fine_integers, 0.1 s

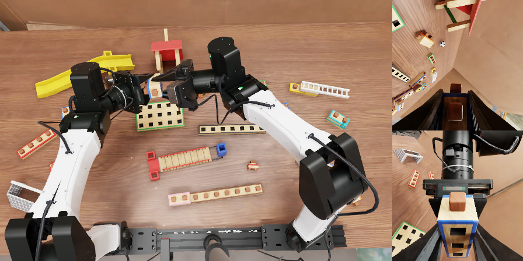R 364 122 265, 4 98 -21, 65 13 75, 31. L 399 147 230, 63 -64 -44, 65 13 75, 31. Camera 27 32 872, 34 0 -94, -2 -100 -1
36415,12205,26489,-7841,-20228,-16639,3120,39925,14699,22974,15678,12803,1245,3127

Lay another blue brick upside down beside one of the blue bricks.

36415,12205,26489,-7836,-20215,-16627,0,39930,14705,22984,15677,12807,1241,5310
